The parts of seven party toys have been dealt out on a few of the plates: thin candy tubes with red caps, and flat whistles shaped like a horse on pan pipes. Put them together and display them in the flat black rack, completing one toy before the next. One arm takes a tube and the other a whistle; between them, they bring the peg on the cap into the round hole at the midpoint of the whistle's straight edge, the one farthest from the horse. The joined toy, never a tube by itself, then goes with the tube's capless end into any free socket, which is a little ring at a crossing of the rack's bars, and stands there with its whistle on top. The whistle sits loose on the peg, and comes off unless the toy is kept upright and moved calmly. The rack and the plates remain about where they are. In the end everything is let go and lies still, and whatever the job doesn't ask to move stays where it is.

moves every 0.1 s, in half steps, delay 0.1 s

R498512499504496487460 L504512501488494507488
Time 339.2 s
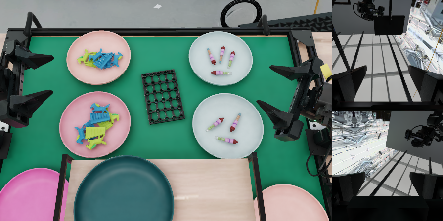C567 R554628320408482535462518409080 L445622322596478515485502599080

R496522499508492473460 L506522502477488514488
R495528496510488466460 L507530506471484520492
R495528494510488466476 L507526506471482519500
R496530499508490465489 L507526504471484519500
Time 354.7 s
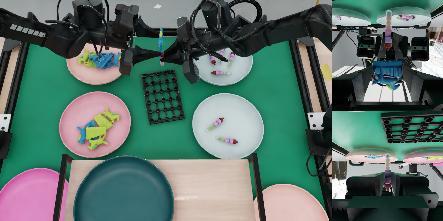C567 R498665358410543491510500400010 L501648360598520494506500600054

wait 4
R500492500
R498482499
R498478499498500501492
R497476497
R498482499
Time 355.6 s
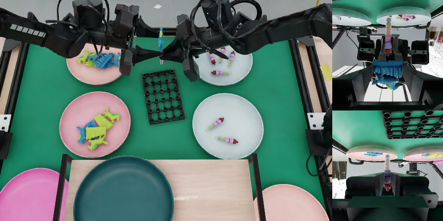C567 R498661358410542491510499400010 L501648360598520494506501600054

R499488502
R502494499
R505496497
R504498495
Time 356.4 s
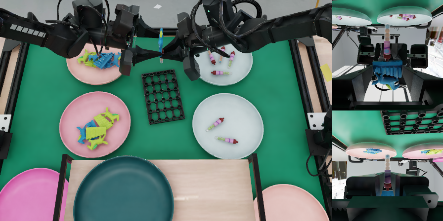C567 R498660358410542491509500400010 L501648360598519494506501600054

R496496505
R501496504
R503496503
R504498499
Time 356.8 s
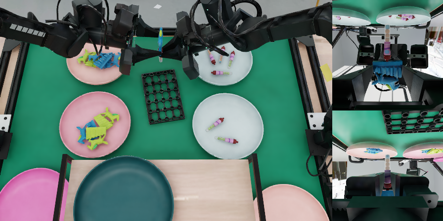C567 R498659358410542491509499400010 L501648360598519494506501600054

R505496497
R503496497
R500496494
R499496498
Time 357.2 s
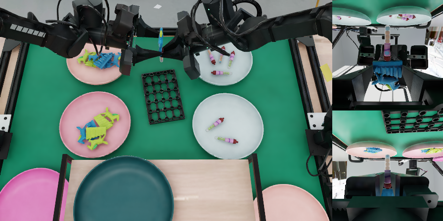C567 R498659358410542491510499400010 L501648360598519494506500600054

R498494501
R498496501
R500496500
hold
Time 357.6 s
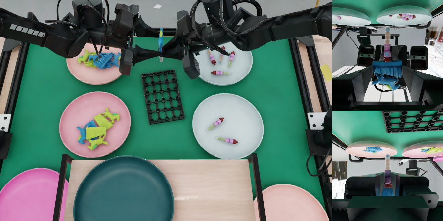C567 R498658358410542491509499400010 L501648360598519494506500600054

hold
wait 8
L500500500500500500515
L501500498500500500515
L500502500500500500513
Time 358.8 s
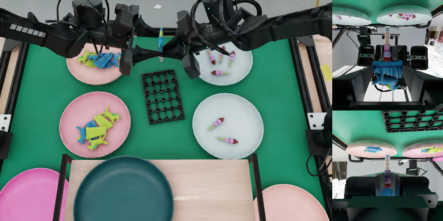C567 R498657358410542491510499400010 L501648360598519494506500600065

hold
R500504500
R500504500
hold
L489492501
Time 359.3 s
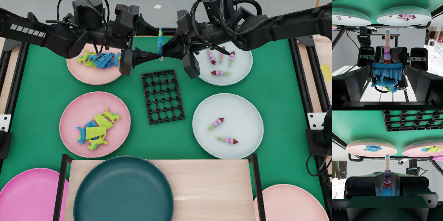C567 R498658358410542491510499400010 L501648360598519494506500600067

L480486502
L477484501
L477484499
L475486499
